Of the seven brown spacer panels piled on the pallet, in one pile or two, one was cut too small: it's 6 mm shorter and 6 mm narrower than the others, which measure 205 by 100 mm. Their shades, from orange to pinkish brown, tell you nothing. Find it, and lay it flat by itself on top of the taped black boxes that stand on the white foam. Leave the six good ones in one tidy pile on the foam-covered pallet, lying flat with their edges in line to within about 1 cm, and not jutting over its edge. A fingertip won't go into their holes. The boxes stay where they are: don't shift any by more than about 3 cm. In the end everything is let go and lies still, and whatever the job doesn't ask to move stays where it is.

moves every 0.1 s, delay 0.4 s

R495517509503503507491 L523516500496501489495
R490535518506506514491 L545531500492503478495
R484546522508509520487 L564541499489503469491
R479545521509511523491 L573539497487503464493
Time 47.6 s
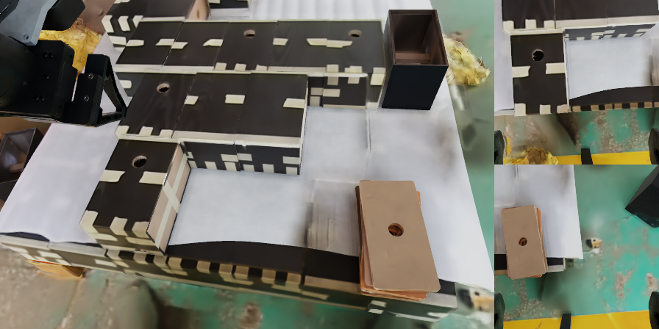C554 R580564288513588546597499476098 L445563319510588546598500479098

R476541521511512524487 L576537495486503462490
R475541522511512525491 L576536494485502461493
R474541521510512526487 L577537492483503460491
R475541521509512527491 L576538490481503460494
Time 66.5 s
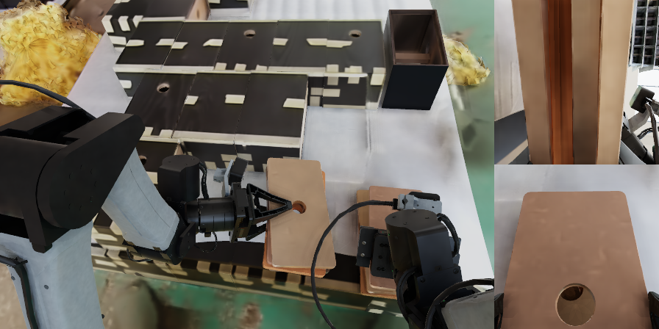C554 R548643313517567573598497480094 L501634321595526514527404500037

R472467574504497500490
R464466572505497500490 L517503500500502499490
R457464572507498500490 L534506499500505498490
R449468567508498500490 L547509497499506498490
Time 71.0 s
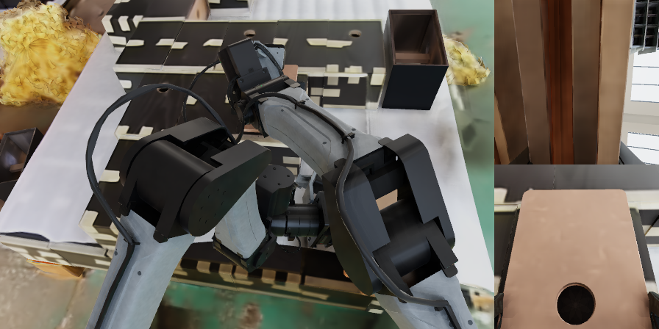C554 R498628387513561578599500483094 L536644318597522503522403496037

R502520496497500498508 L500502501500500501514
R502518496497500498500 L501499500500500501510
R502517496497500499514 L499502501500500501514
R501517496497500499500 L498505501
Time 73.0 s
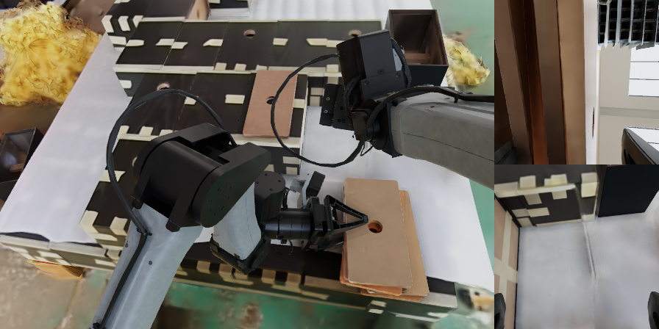C554 R542616358521567571595503469097 L532649319598520501520402495062

R510517471487531535500 L487484499531522511507
R509513474487532534500 L490492500540527510505
R508512476487532534500 L493495503546531508508
R508512479487532534500 L494494506550532507505
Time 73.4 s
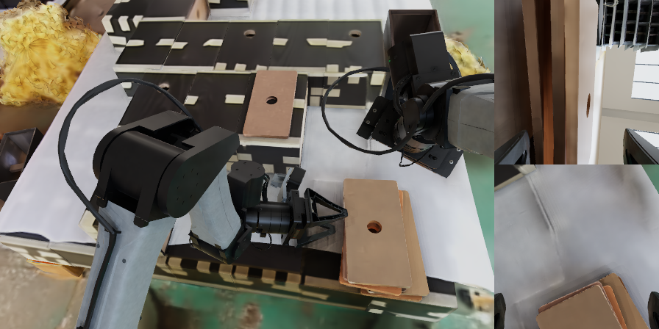C554 R554623342518586548579516441097 L523646320596527498527404499065

R508516477486532534500 L495492511552533506507
R508521476484532534500 L496494511551533508505
R506530474482531535500 L495497510549533510508
R504536473481531535500 L495500507546533513506
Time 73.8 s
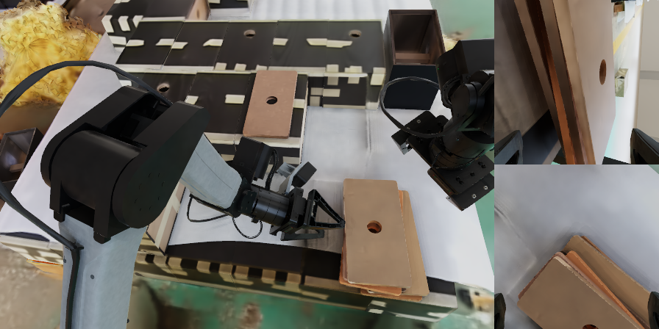C554 R561628329505596527548522415097 L520646317587544479538411474074

R498543477484526531500 L495502505544534514508
R492548481487521526500 L494502506543533515505
R483552483490513520500 L493503506541532517507
R479554485492508515500 L492503506539531518506
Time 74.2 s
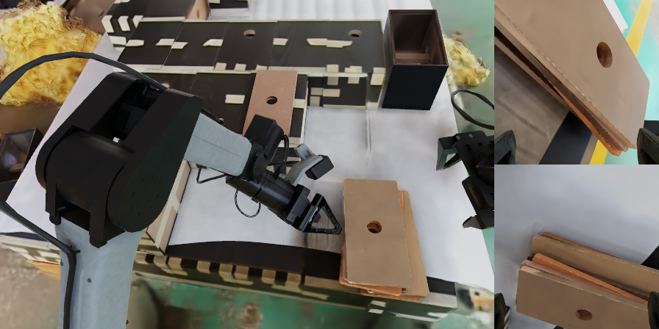C554 R569632320484598514510516402097 L519646319575561474530434431084

R478553486493504511500 L493508506535528517507
R478552486494503509500 L493512506532526516500
R481539487493502508500 L493515505522517512500
R483525487493502508500 L494518503513510509500
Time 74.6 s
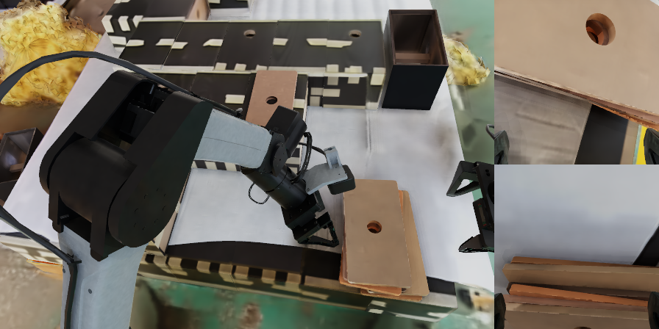C554 R571642315469595510489507401097 L519648320560577479512465407092

R485515491494501507500 L493523499506504507500
R485513492495501507500 L493529494501502506500
R485513492495500506500 L491528489498502507500
R485513492495500506500 L489524487497501507500
